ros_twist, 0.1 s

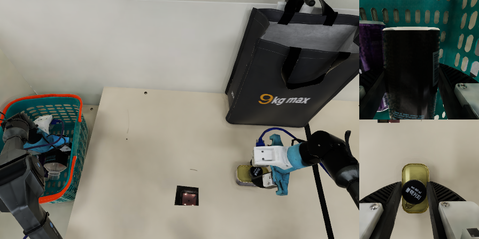R 308 -166 229, 4 40 -92, 100 0 4, 39. L 389 520 64, 4 -11 -99, 14 -98 11, 65. Camera 46 59 974, 50 2 -87, 6 -100 2

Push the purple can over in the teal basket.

right_twist: {linear: {x: 0.000, y: 0.000, z: 0.000}, angular: {x: 0.00, y: 0.00, z: 0.00}}
right_gripper: {position: 0.000}
left_twist: {linear: {x: 0.000, y: 0.000, z: 0.000}, angular: {x: 0.00, y: 0.00, z: 0.00}}
left_gripper: {position: 0.025}
